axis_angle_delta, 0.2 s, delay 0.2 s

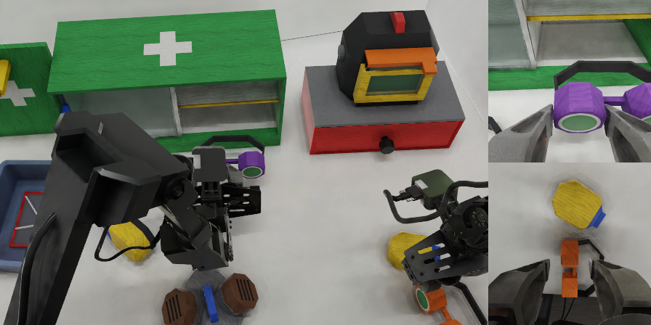R 166 -248 80, 3 1 -100, 25 -97 0, 49. L 381 76 73, 92 -2 -40, -4 -100 -4, 44. Camera -104 59 826, 55 -4 -83, -7 -100 0

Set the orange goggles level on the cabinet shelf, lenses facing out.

right position: -0.9 -0.2 -0.4; rotation: -0.30 0.89 -0.33 1.7; gripper: 5.0
left position: 0.3 0.0 -0.5; rotation: -0.43 0.26 0.86 3.5; gripper: 0.0
